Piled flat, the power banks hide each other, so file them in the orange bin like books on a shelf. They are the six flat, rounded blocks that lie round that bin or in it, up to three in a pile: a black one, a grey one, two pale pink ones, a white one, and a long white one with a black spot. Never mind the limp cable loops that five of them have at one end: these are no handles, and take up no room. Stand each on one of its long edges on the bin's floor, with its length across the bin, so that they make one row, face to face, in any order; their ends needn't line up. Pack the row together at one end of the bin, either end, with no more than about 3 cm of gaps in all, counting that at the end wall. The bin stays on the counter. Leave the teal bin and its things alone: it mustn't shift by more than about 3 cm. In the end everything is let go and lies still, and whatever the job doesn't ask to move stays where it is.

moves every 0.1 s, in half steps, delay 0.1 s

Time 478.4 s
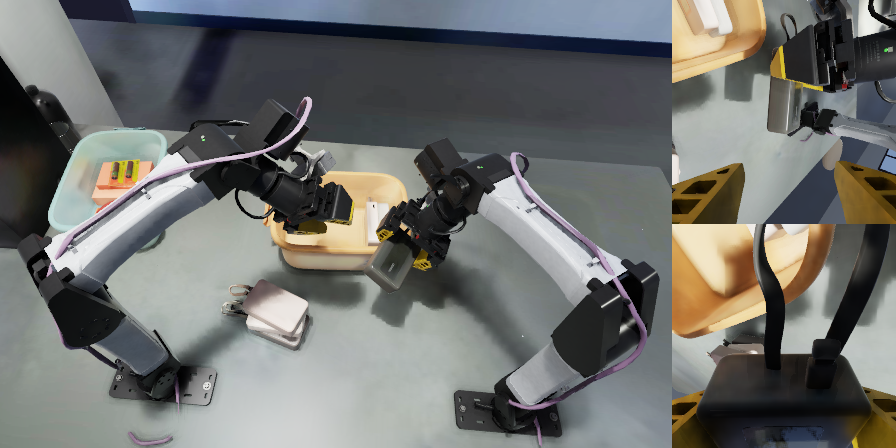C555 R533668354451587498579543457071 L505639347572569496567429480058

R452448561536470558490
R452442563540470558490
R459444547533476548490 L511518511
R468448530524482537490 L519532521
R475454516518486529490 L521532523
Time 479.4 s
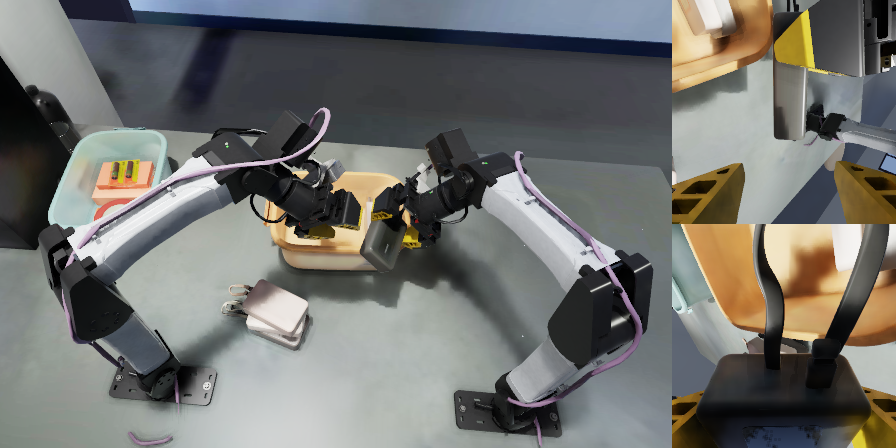C555 R527665363432573502571566476071 L510647350571570494569430482058

R485462509511494519490 L521508509
R485462509509494519490 L519508511506496498500
R485462509509494519490 L517510511506496498500
R485462509509494519490 L517510511506498498500
R485462509509494519490 L513506513
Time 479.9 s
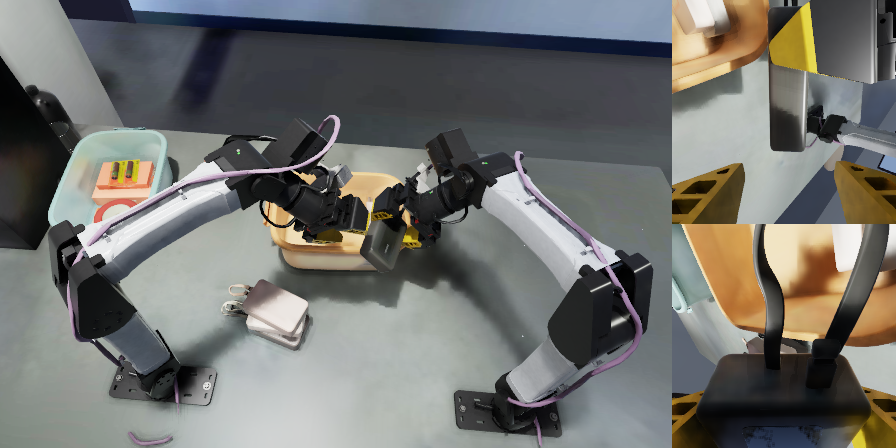C555 R527665363432573502571566476071 L513650349571570494568429481058

R485462509509494519490 L511500511
R485464509509494517490 L507498510
R486470507509494515490 L504496508
R490474505507496512490 L504498508
R492478502506496508490 L504498508
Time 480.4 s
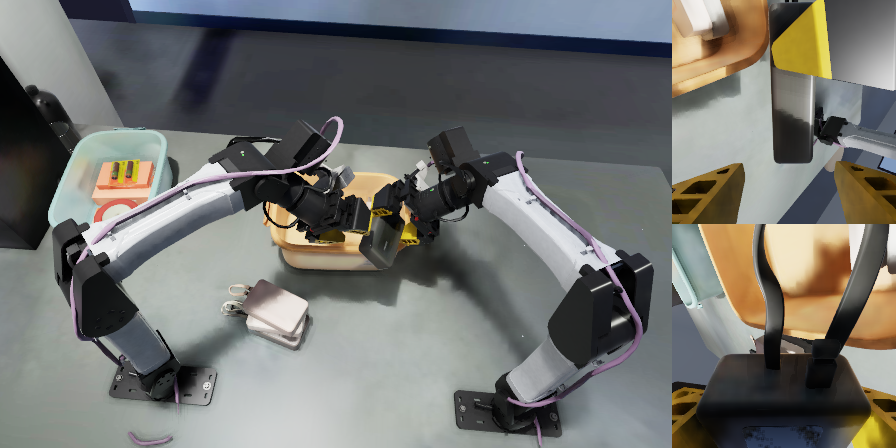C555 R526663364428569502567571478071 L514651350572570494568429481058

R494480502504498508490 L504498508
R496482502504498506490 L502498508
R496482502504498506490 L502498506
R496482502504498506490 L504498506
R496482502504498506490 L504498506
R496482502504498506490 L504498508
R496482502504498506490 L502498508
R496482502504498506490 L502498508
R496484502504498504490 L502498508
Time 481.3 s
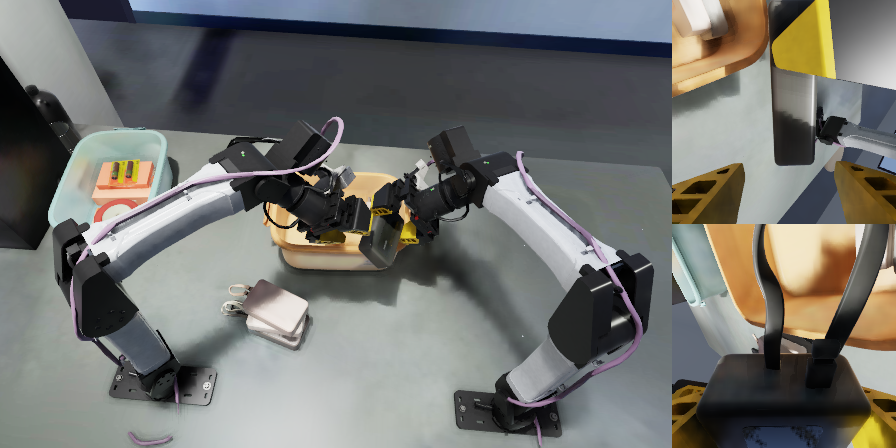C555 R526662364427568502566572479071 L514651350572569494567429481058

R496484502 L502498508
R496488502 L502496508
R498492500 L502498508
R498494500 L502498504
R498494500 L502498504
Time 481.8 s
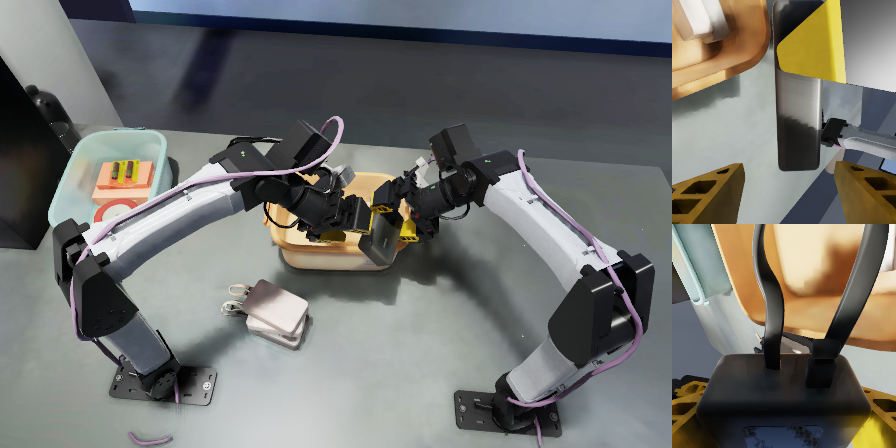C555 R525661365426567503566573480071 L514651350572569495568429481058

R498494500
R498494500
R498494498
R500496498
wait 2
L510500501
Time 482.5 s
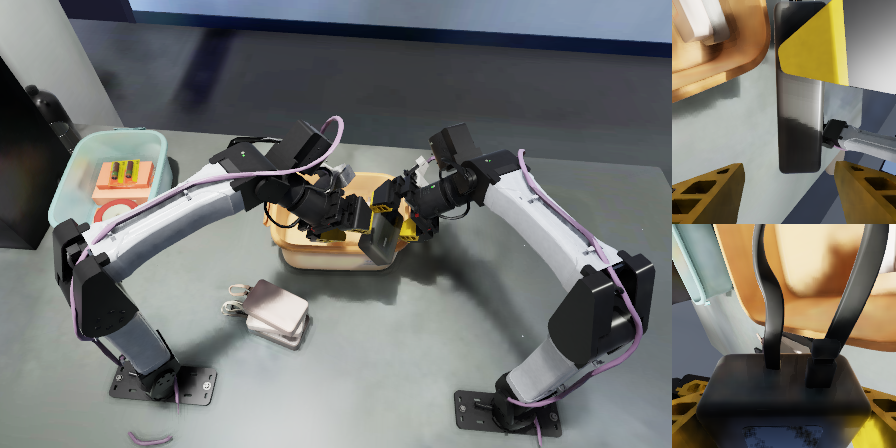C555 R525660365426567503566573481071 L514651351572570496568429481058

L518500503498500502500
L532504504
L541500508
L534498504
L528496504
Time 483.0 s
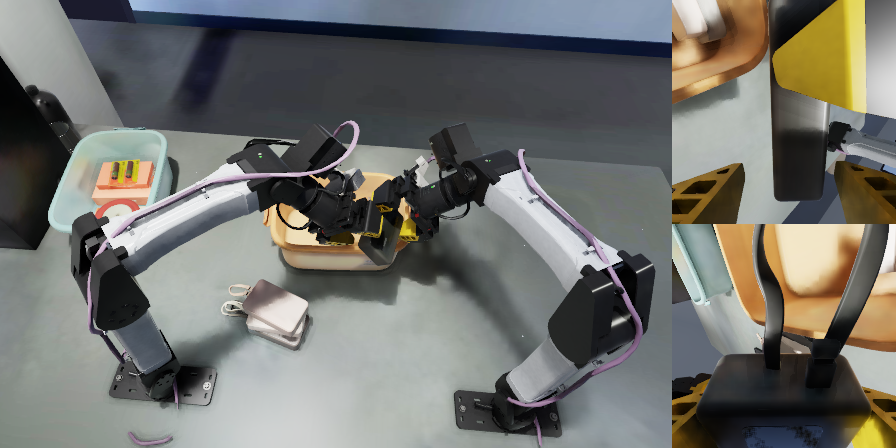C555 R525660365426567503566573481071 L519654351570571494569430482058

L516490505
L510486505
L506484506502498498460
L504486504502498498460
L504486504502500498460
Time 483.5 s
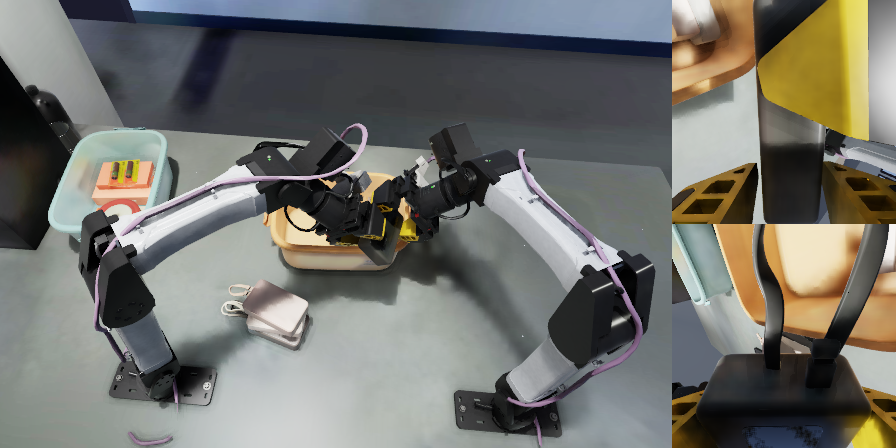C555 R525660365426567503566573481071 L521655351570571494569430482036

L504486504502500498469
L502486504502500498469
L502486504502500498469
L504486504
L502486504
R500498500500502500519 L502486504
R500498500500502500519 L502486502
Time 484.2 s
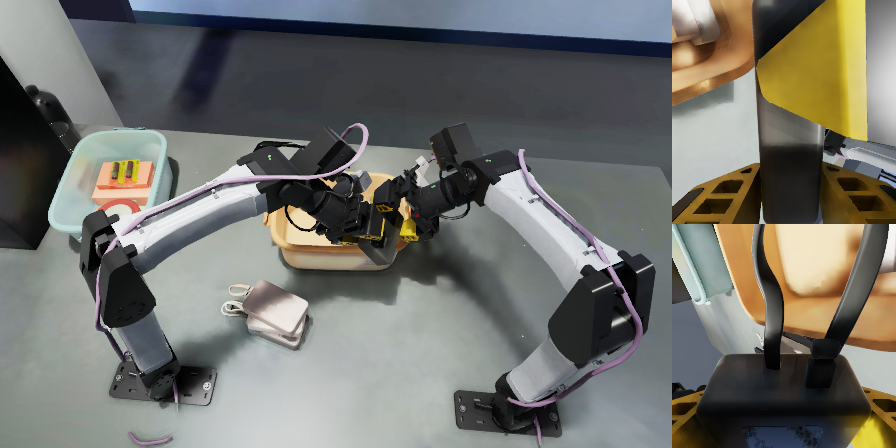C555 R525660365426567503565573481071 L521655351570571494570431482032

R500498500500502500517 L502486504
R504508504 L506476504504500492490
R518498505 L506476502504500492490
R532484504 L506476502504500492490
R554470495504496494500 L501478516504498500490
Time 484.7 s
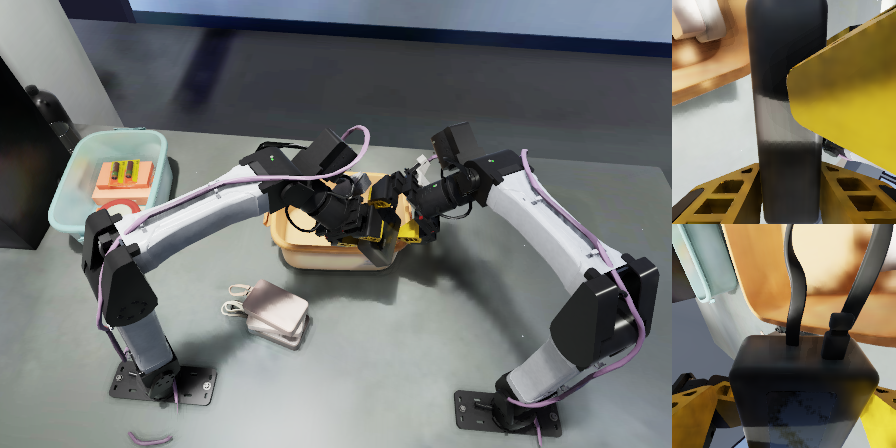C555 R526658364425566503564574481089 L521656351568573494571432483032

R571462486509490489500 L498482528504496508490
R559472480509488487500 L498480528504496508490
R554496465509480481500 L493480545509492515490
R551522455508472473500 L484472565513488521490
R557534452510468467500 L479468585516484529490
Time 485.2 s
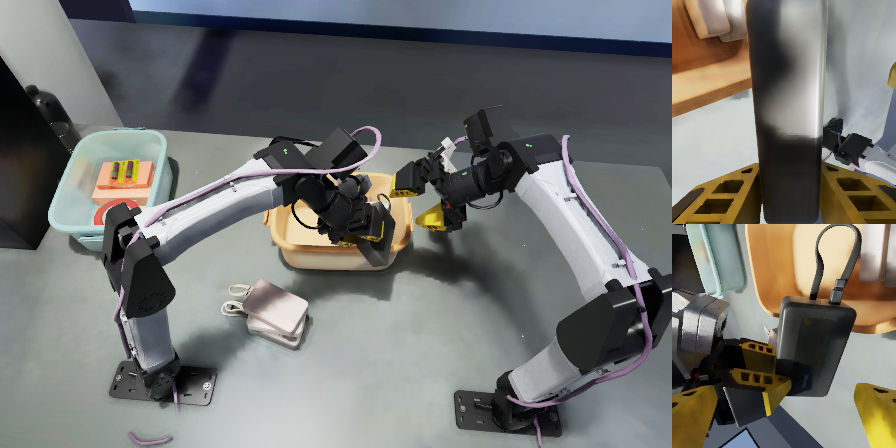C555 R535648363425566506565576492089 L521660355559581495580441488032

R563532454516466465500 L472478594518480535490
R567530452518464465500 L461488588522478533490
R569530452518462463500 L453496583526476531490
R567530452516462463500 L451510577526476529490
R565532454514462463500 L459518581528476524490
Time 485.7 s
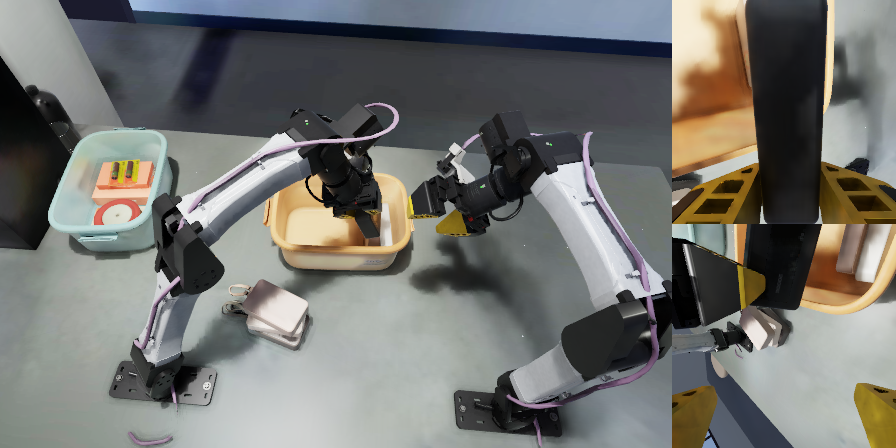C555 R543648355432574502573566517089 L519662371540591509592460494032

R556530463508470469500 L472510568523480517490
R530532468506476472500 L481524549513486515490
R506534474505480476500 L490538533503492516490
R494536474503484476500 L493548524497496516490
R470544470506480474500 L493526518499496510490
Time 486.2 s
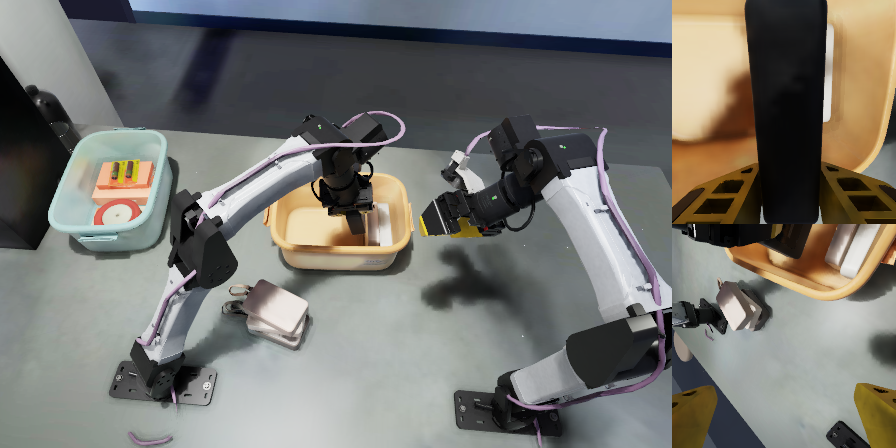C555 R547648350440580501574556536089 L515674379524596515597476499032

R456552467510478471500 L491498513
R463550476510484473500 L491470513508498498490
R461550482512486471500 L491460513510498495490
R457552485516486469500 L491460513510498495490
R463552488514490471500 L491462513510498495490
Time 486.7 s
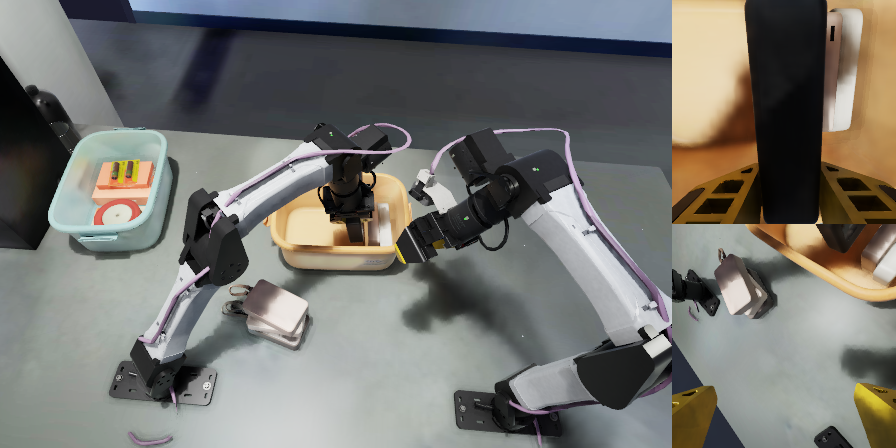C555 R536651341446584499570546555089 L515680379519597511598481500032

R459552486514488469500 L491462513510498495490
R457550489518488469500 L493462512510498495490
R464548494516490471500 L491462513510498495490
R457552493516488469500 L491462513510498495490
R452558495518488465500 L491462513510498495490
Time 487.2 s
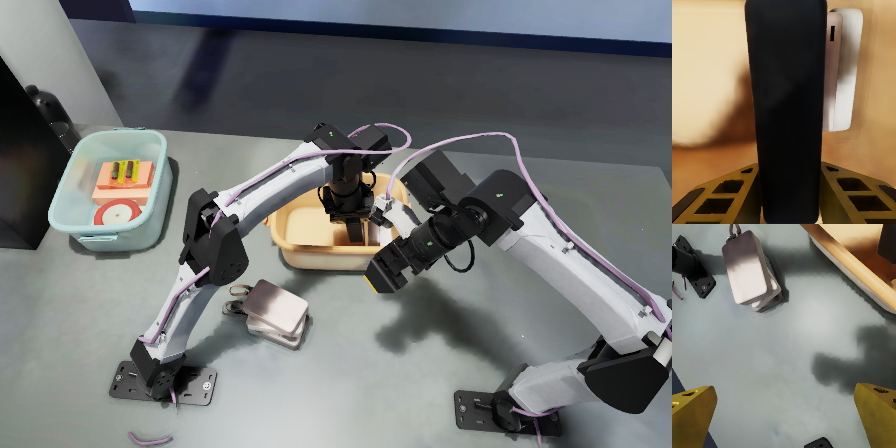C555 R524653334452588501562533571089 L515680379519597511598481500032

R458556501516490467500 L493462512510498495490
R454550499518488469500 L493462512510498495490
R458544503520490471500 L493462510510498495490
R456542503520490471500 L493462510508498496490
R470542506516494473500 L493462510508498494490
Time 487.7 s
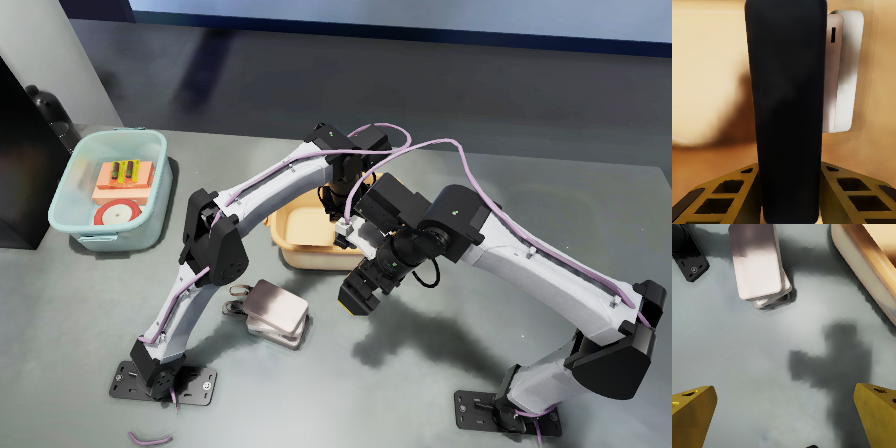C555 R513658328461592503554520581089 L515680379519598512598481500032

R481542511515496475500 L495462510508498494490
R485538513515498475500 L495464510508498494490
R483538509513496475500 L495464510508498494490
R485538509513496475500 L495464510508498494490
R492540508511498475500 L494464508508498494490
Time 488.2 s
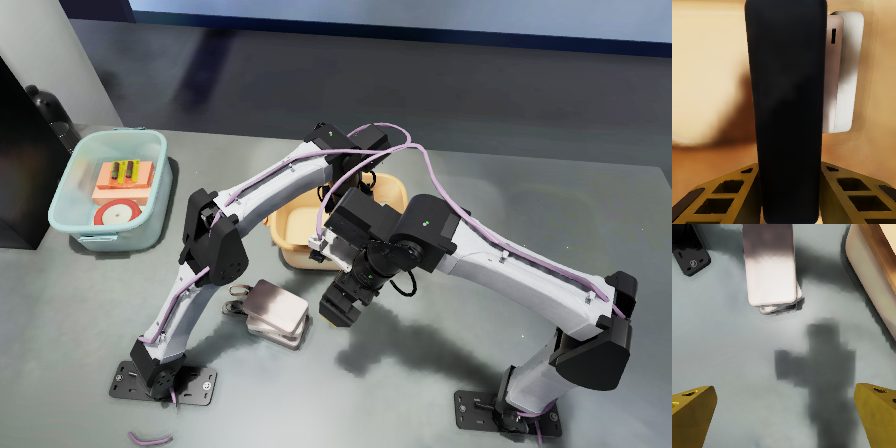C555 R506659325465593506549513586089 L515680379519597512598481501032

R497540510511498475500 L494464508508498494490
R496540508509498475500 L494464508508498494490
R496540508509498475500 L496464508508498496490
R500540508509498475500 L496464506508498494490
R507540510509498475500 L496466506508500496490
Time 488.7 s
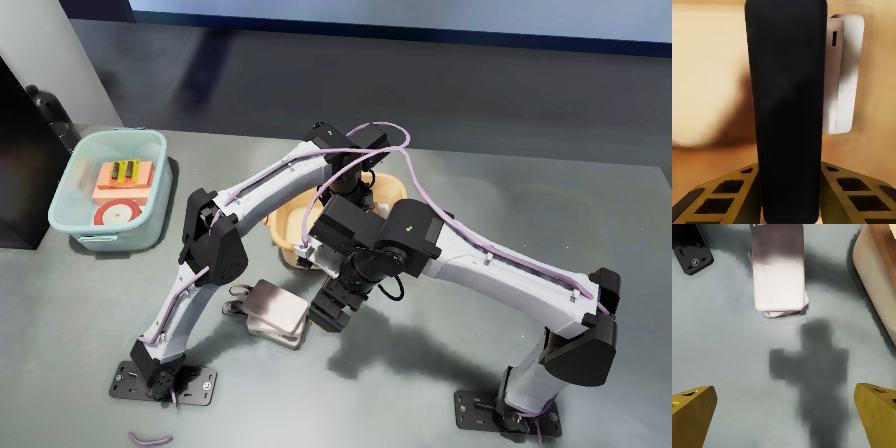C555 R502660324467594507546510588089 L514680380519597513598481501032

R511538511507500478500 L496472504506500496490
R513538513507502478500 L496476504506500496490
R513536513507502478500 L496476504506500496490
R513538513507502478500 L496476504506500496490
R513536513505502478500 L496478504
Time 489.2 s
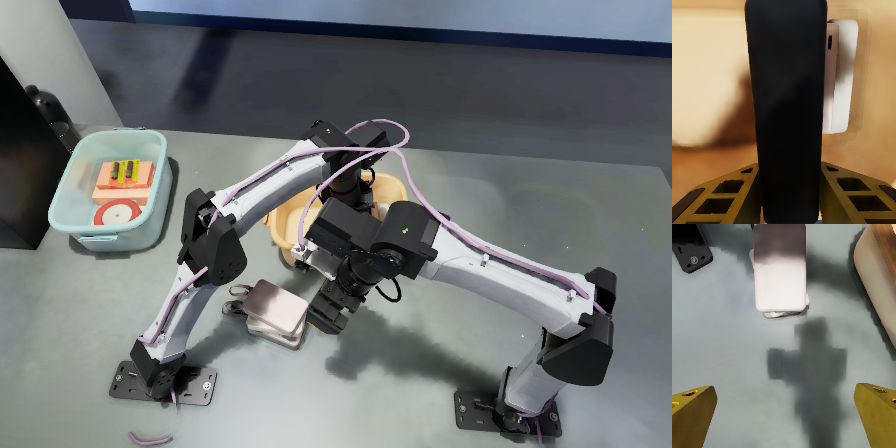C555 R502660324467594508545508589089 L514678380520597514598480501032

R511538513505502480500 L496480502
R511538513505502480500 L498482502
R511538513505502480500 L496484502
R513538513505502480500 L496484502
R513538513505502480500 L496484502
R513538513505502480500 L496484502
R513538513505502480500 L496484502
R513538513505502480500 L496484502
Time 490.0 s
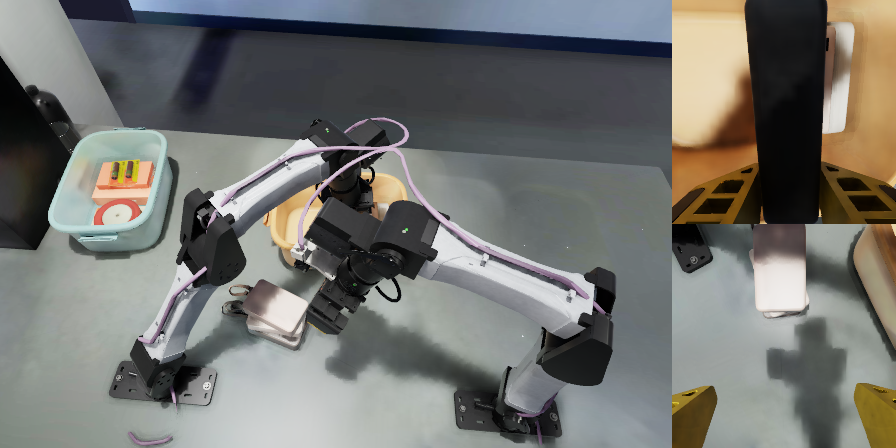C555 R502661324468594508545508589089 L514678380520597514598479501032

R511534511505502480500 L496484502
R510524507503500486500 L496484502
R508512504504500492500 L496486502
R506502502 L498490502
R506502502 L498496502
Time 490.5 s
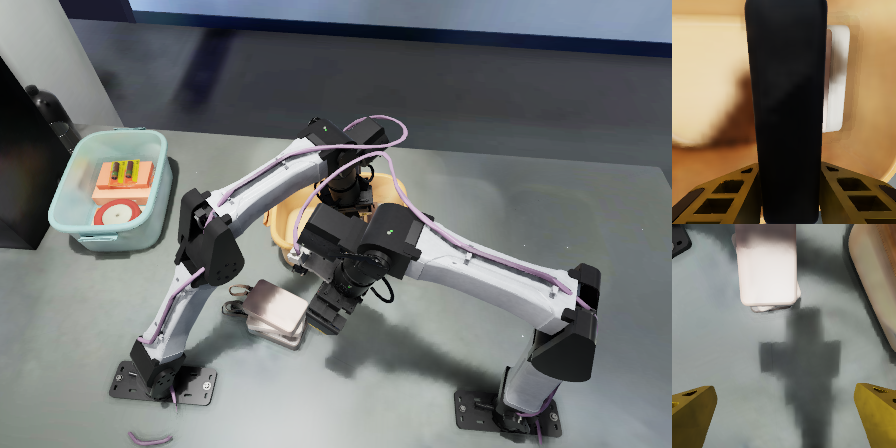C555 R503665325475596509546503589089 L514676380521597515598478501032

R504502500
R504502500
R504502498
R504502498
R504502498
R504502498
R504502500
R504502500
R504502500
R504502500
R504504494 L500514500
R503508490 L500530500500498502490
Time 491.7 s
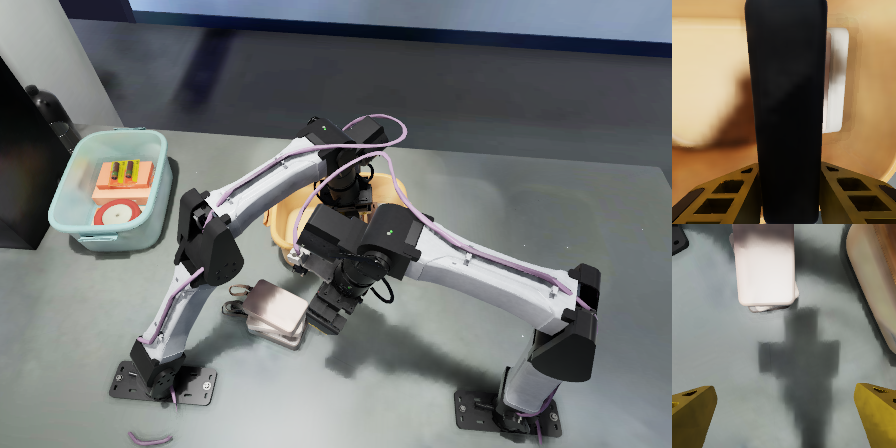C555 R503665326476596510546502589089 L514676381521596516598478500032

R503514482 L500556500502498502490
R503514478 L504574504
R499510476 L508584506
R495502478502504508500 L517582509506500496490
R495498480503504510505 L521568513508500494490
